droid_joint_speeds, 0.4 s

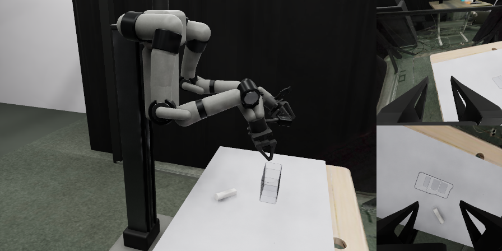R joints 5 16 -15 -123 31 90 20, 463 -107 184, 32 12 -94, 35 -94 0, 89. L joints 22 27 13 -120 13 31 -22, 537 282 192, 84 -22 -50, -26 -97 0, 49. Torso joints 651. Base. Camera 522 -1132 644, -30 89 -34, 95 32 0

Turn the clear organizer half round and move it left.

[0.00, -0.55, 0.06, 0.61, -0.48, 0.00, 0.00, 0.72, 0.00, -0.03, -0.06, 0.19, -0.06, -0.17, 0.00, 0.45, 0.053, 0.000, 0.000, 0.000]
